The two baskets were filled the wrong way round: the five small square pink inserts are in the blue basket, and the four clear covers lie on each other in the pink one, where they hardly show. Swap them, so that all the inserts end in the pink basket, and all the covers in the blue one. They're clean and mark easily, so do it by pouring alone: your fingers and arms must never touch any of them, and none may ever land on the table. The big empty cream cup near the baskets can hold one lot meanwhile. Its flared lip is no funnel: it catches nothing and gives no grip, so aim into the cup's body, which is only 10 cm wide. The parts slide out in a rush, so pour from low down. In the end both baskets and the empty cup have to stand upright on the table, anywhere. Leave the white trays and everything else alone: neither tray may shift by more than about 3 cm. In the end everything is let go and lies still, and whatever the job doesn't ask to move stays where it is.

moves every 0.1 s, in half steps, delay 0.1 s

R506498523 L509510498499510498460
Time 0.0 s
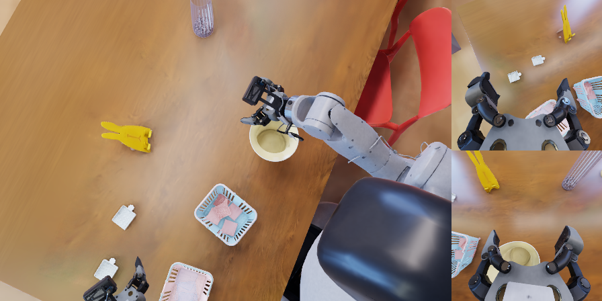C578 R519791346429561535545501589121e624782285 L427784228450555567579496562121e533778172

R514496545 L517520496499518498460
R522494568 L521530488497522497460
R521492573 L525534487498524494460e486482423
R519492567 L521532488496520495472e483478416
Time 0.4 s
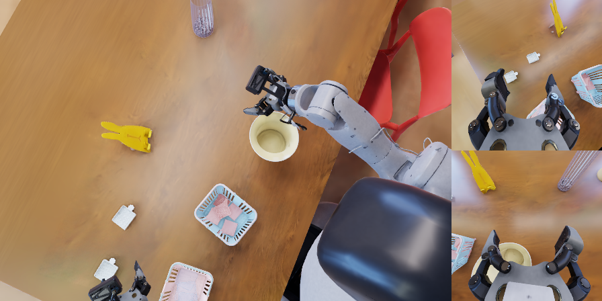C578 R523790358429561534544502590121e624781290 L432789229464556574588495547057e531776164

R519492567 L524536488493522495487
R521494570 L529534492496526495500
R520494566 L522530489499522496500e480474444
R520492566 L522532489498522494500e477468437
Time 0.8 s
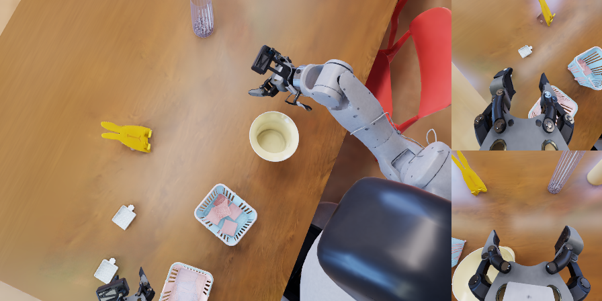C578 R526790369429561534544501590121e623780297 L436794228476557579594494533050e528772154

R521492570 L527538488493526495500
R520492566 L524532491496524495500
R519490567 L522528492499522496500e473468457
R519490570 L525530493499524496500e466460453
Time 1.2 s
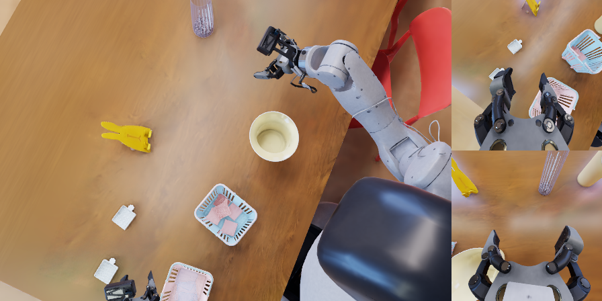C578 R529789381429561534544501590121e622778304 L441799228492559581598492516050e523766145

R519490567 L527534488495524497500
R520490566 L525532490496522495500
R521490570 L525534487496526495500
R520490566 L526538484493524495500e431406448
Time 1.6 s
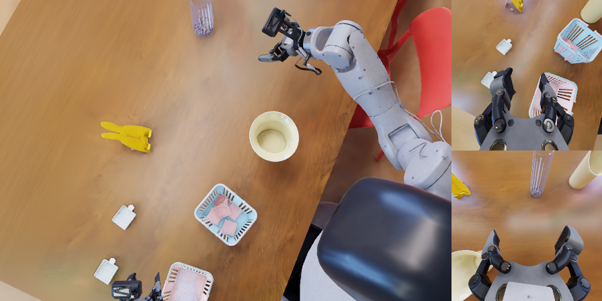C578 R534788396429561534544501590121e621774312 L448805227509559580599489496050e512753135

R517490561 L524536483492522496500
R514492555 L521530488493520498500
R515492550 L517526489496518498500e448442496
R512492540 L514520491496516498500e454450501
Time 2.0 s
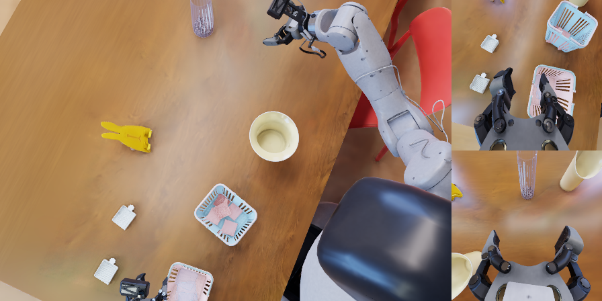C578 R536787405429561535544501590121e620771318 L452810226520560577598487484050e503741130

R508492529 L508516491496510498500
R504494515 L509514495499510498500
R501496504 L511516494499512498500
L509514492497510500500
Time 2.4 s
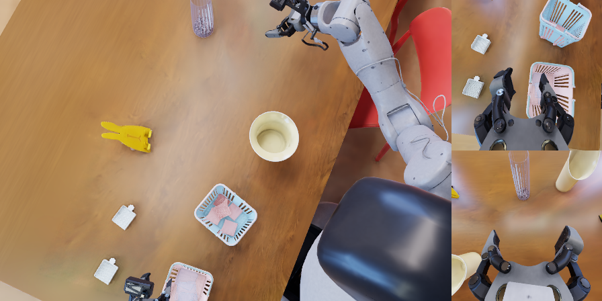C578 R537786408429561535545501589121e619769320 L455813225528561574596486476050e496735132

L506512495497508500500
L507512496499510498500e476482512
L506512495497510500500
L505512493497508500500
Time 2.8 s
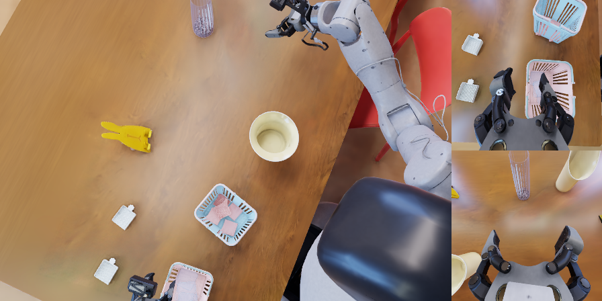C578 R537786408429561535545501589121e619769320 L457816225533562572594485470050e492732133

L503506497
L500504497
hold
hold
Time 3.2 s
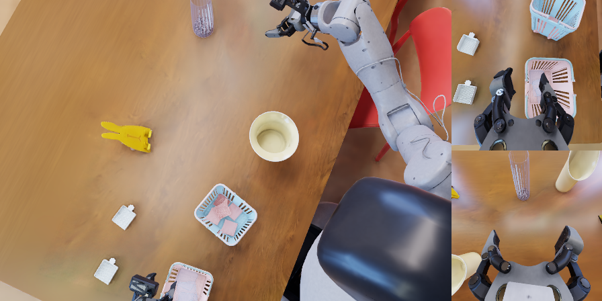C578 R537786408429561535545501589121e619769320 L457816224534562571594484469050e491732135

hold
L500512497
L501522494
L503532495500502500500
L503534495e490506513
L505530496e487500513
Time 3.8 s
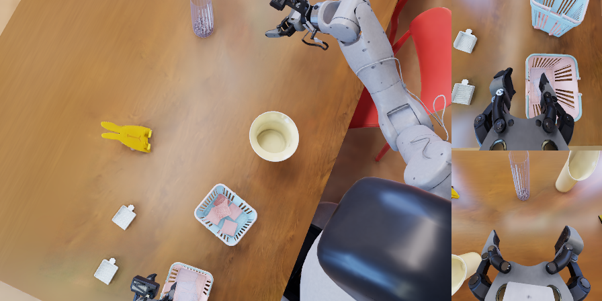C578 R537786408429561535545501589121e619769320 L458822224535561571593485468050e491733136

L500516497
L499514498
L500514500
L502516499
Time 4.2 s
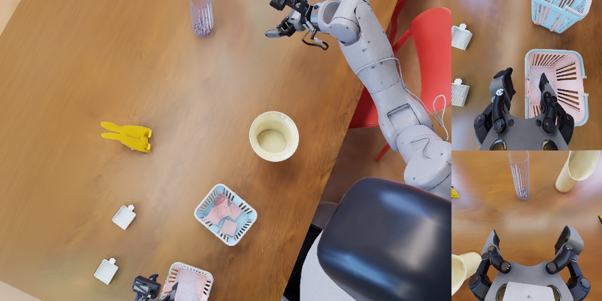C578 R537786408429561535545501589121e619769320 L457825223535562571593485468050e489733138

L502516499e491496508
L503516497e489494509
L502514496
L497508497
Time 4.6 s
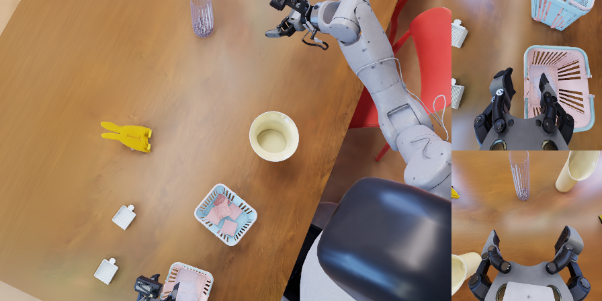C578 R537786408429561535545501589121e619769320 L458828222535562571593485468050e488734139

L500504500
hold
hold
hold
L501500502500500500460
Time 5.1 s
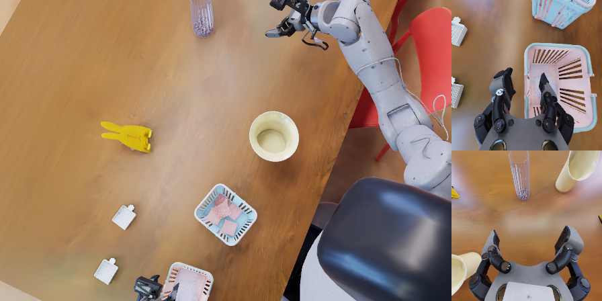C578 R537786408429561535545501589121e619769320 L458828222535562571593484468050e488734139

L501500502500500500460
L500500500500500500462
L501500502500500500481
hold
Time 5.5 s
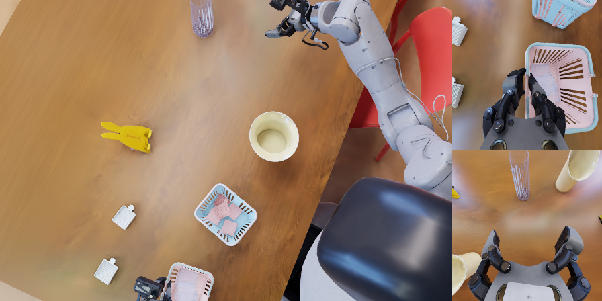C578 R537786408429561535545501589121e619769320 L458828222535562571593484468002e488733139

hold
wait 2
L498474501
L498448501
L506422523504506505498
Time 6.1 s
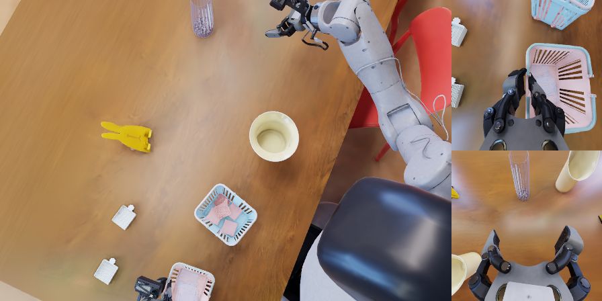C578 R537786408429561535545501589121e619769320 L458822223534563570593485467002e488730137

L515412544506510511498
L526416569509512514499
L529430577510514515499
L521458550506510508499
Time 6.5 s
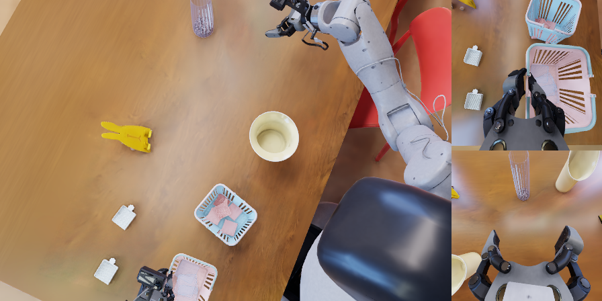C578 R537786408429561535545501589121e619769320 L462809234534563570592495460002e488725134

L507482518
L501496502
L501496502
L501496502
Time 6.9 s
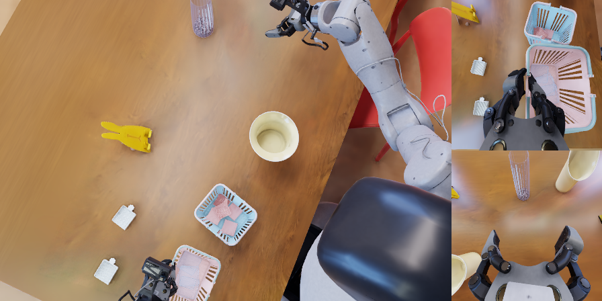C578 R537786408429561535545501589121e619769320 L463807236534563570591496459002e488725135

L501496502
hold
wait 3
L508486519502506506499
L516472541505510509499
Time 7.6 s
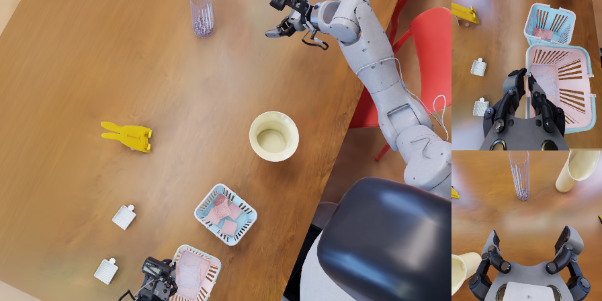C578 R537786408429561535545501589121e619769320 L464806237535563570591497458002e487725135

L524456568507512515499
L532448580508514516499
L533450579508516516499
L527460568507514515499
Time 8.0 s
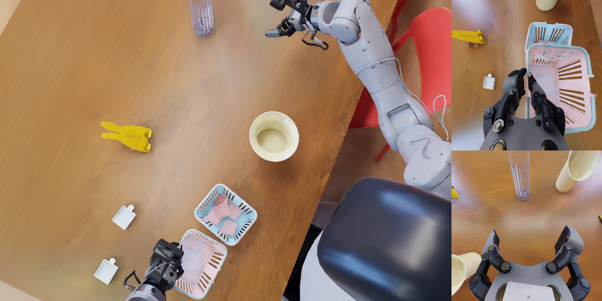C578 R537786408429561535545501589121e619769320 L469797252535563569586508449002e485727139

L524466561506512513499
L524470561506512513499
L526474564507512512499
L527478561507512512499
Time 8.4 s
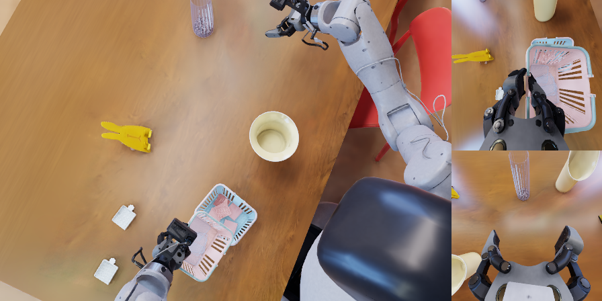C578 R537786408429561535545501589121e619769320 L475790266535564569579519442002e482730146

L527480561507512515499e479506541
L528482565505514516499e477504547
L528484560504514515499
L528484560506514513499
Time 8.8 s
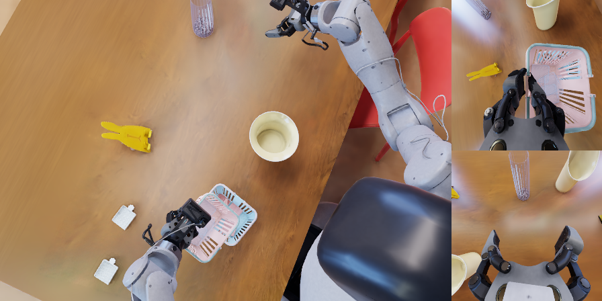C578 R537786408429561535545501589121e619769320 L480785278535564568572529437002e479732153

L528486562506512513499
L527486561506512513499
L527486561507512515499
L528488562505512516499e483496558
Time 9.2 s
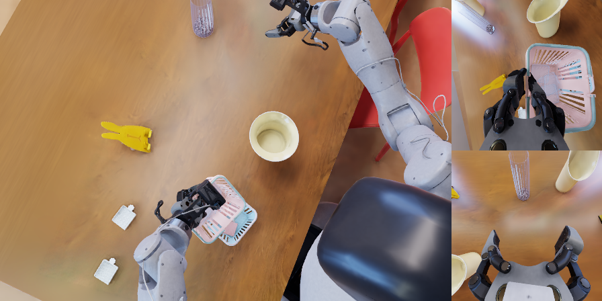C578 R537786408429561535545501589121e619769320 L487781292535564568561539432002e476735165

L528488560506512513499e483490558
L524488558504512515499
L525488562505512516499
L527488561506514513499
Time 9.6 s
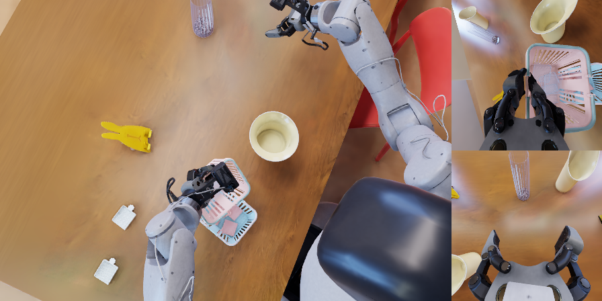C578 R537786408429561535545501589121e619769320 L493779303534565568552547429002e474735175

L528490560506514513499
L528490562505512516499
L530490558504512515499e495478563
L528490560506512513499e497470562
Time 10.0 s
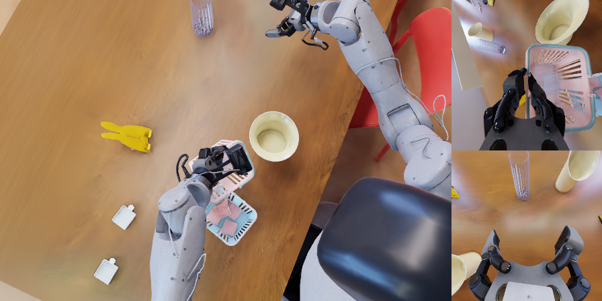C578 R537786408429561535545501589121e619769320 L500776315535566567540554426002e474734188

L525490562505512516499
L525492559505512516499
L528492560505514516499
L528496562505514516499
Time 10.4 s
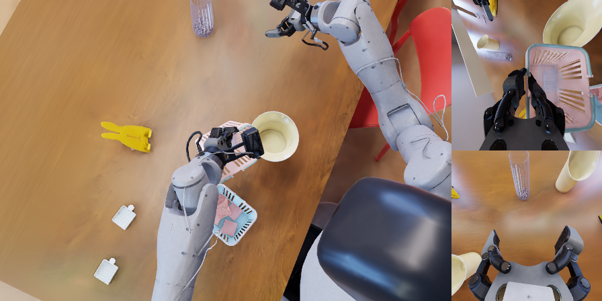C578 R537786408429561535545501589121e619769320 L506773329534566567525562426002e475729202

L527496558506512513499
L527502558507512515499e517470561
L527506561505512516499e521468563
L523508553504512517499
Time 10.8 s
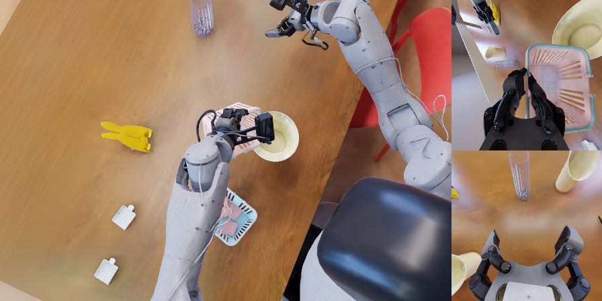C578 R537786408429561535545501589121e619769320 L512773339534567566513567427002e478726212

L512504534503506510499
L507508528504504507499
L508510529504506507499
L512510527501506507499
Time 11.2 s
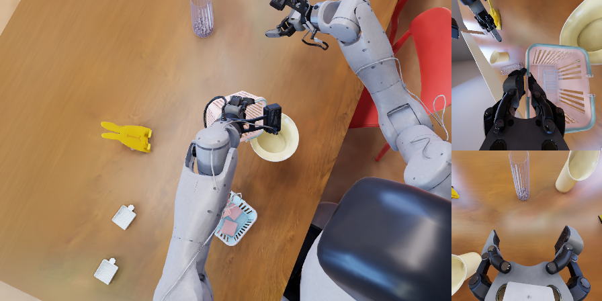C578 R537786408429561535545501589121e619769320 L516774346533567566505569428002e482724220

L506508523502504506499
L505508519502502506499
L501508514502502506499
L503506513
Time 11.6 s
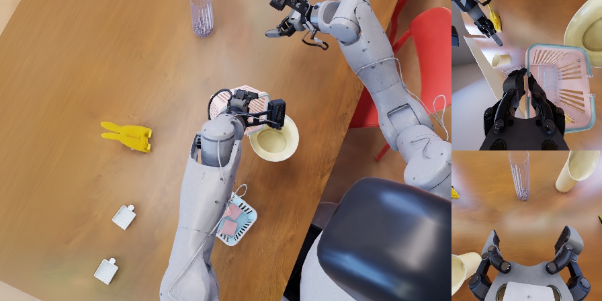C578 R537786408429561535545501589121e619769320 L518775350533567566500570429002e485723224

L501506514501502504499
L504506515e510488515
L503504513501502504499
L498504507
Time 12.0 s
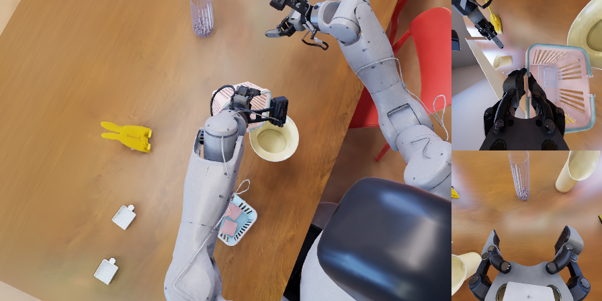C578 R537786408429561535545501589121e619769320 L519775352533568566498570429002e487722227

L497502503
L496502501
L496500501
L496500501
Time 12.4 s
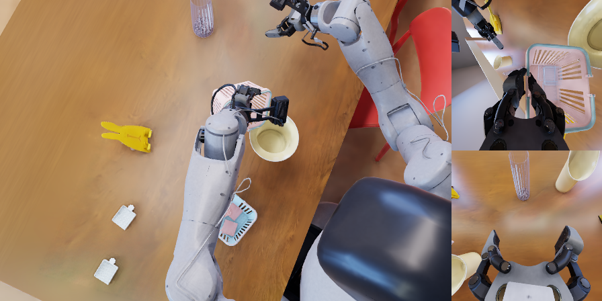C578 R537786408429561535545501589121e619769320 L519776352532568566497571429002e487721228

L496502501
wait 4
L510502502501506507499
L521506504500512516499
L539506504501520523499
L548508502500524528499
L551510499500526528499
